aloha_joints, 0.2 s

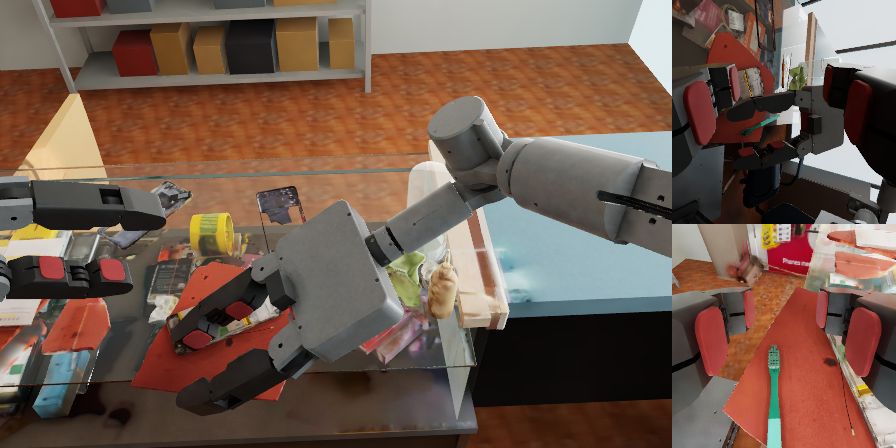R joints 8 103 119 32 -144 -67 78, 401 195 23, -20 84 -50, 97 23 0, 82. L joints 15 65 -89 -94 -83 113 -69, 493 252 161, 40 -76 -51, 2 -55 83, 106. Camera -3 -2 676, 71 0 -71, -3 -100 -3
[0.261, 1.129, -1.551, -1.646, -1.450, 1.966, -1.212, 1.00, 0.135, 1.804, 2.074, 0.563, -2.507, -1.169, 1.355, 0.78]

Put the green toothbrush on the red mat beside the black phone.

[0.261, 1.129, -1.551, -1.646, -1.450, 1.966, -1.212, 1.00, 0.164, 1.797, 2.076, 0.572, -2.506, -1.183, 1.371, 1.00]
